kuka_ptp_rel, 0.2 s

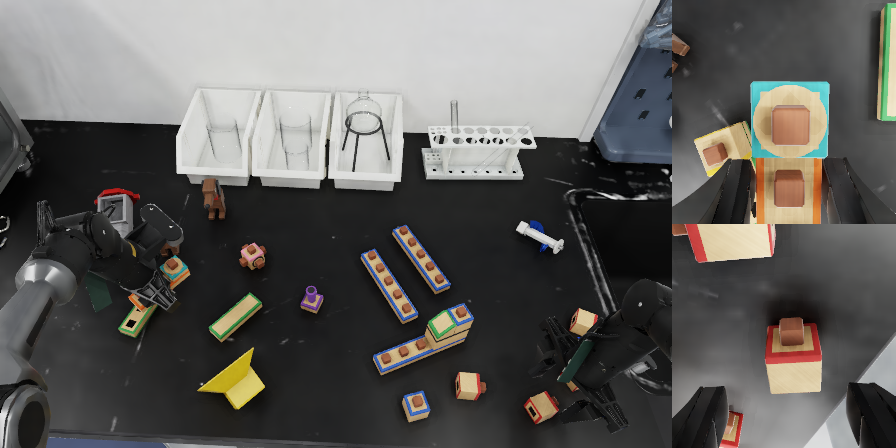R joints -8 102 -62 17 66 52, 289 -282 62, -9 27 -96, -92 -39 -3, 55. L joints 8 107 -80 -9 54 52, 416 331 107, 32 -9 -94, -62 -78 -13, 31. Camera -1 24 766, 65 3 -76, 5 -100 0

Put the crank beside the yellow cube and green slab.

R: GRIP(55.5)
L: PTP_REL {A1 2.06, A2 -1.20, A3 4.50, A4 -1.97, A5 0.73, A6 9.88}
L: GRIP(0.0)
